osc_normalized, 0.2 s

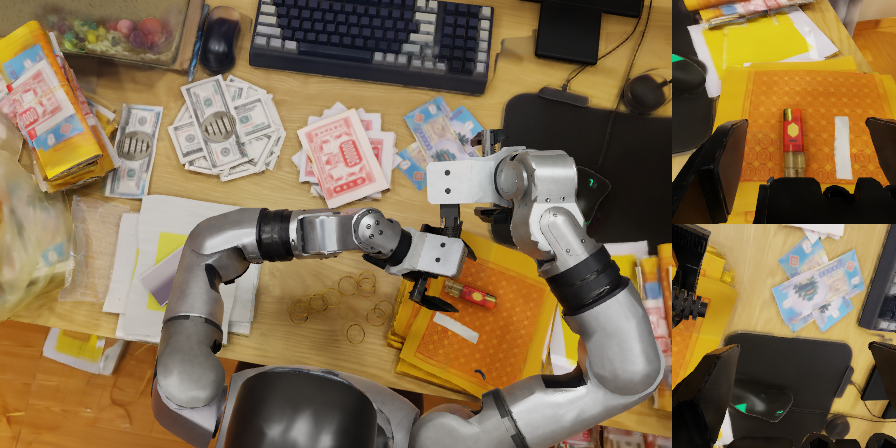R 324 -142 204, 26 17 -95, 93 24 29, 75. L 205 -156 116, -18 -84 -51, -98 19 2, 69. Camera 80 -8 944, 20 4 -98, 19 -98 0

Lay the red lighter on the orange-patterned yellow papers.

done
